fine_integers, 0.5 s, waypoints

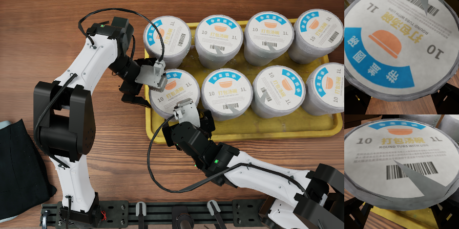R 267 -9 92, 75 28 -60, 36 -93 3, 93. L 343 74 100, -23 -55 -80, -93 37 2, 94. Camera 19 16 897, 30 1 -95, -1 -100 -1
26658,-859,9158,-26402,-5125,-13271,9328,34338,7390,9996,14485,-21196,4605,9360

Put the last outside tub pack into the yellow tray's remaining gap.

25296,-1369,13606,-26967,-5276,-13329,9342,35651,9397,14521,14275,-20905,4289,9343
